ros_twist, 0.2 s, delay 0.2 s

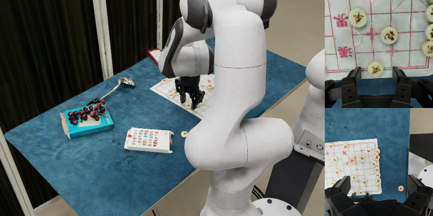R 332 -251 302, -1 1 -100, -100 3 1, 85. L 420 -53 30, 0 0 -100, -100 0 0, 48. Camera -299 793 954, 54 -53 -65, -70 -72 0

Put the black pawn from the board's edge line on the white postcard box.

right_twist: {linear: {x: 0.000, y: 0.000, z: 0.000}, angular: {x: 0.00, y: 0.00, z: 0.00}}
right_gripper: {position: 0.085}
left_twist: {linear: {x: 0.000, y: 0.000, z: 0.000}, angular: {x: 0.00, y: 0.00, z: 0.00}}
left_gripper: {position: 0.048}
